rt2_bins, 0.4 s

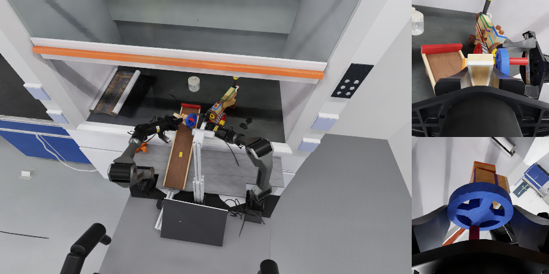R 287 102 172, 30 95 1, -73 24 -64, 71. L 278 172 179, 73 -62 -28, -53 -78 33, 31. Camera -461 -101 1108, 57 10 -82, 17 -98 1

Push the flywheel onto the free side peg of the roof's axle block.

0 130 132 127 128 128 128 87 128 128 128 128 128 128 207
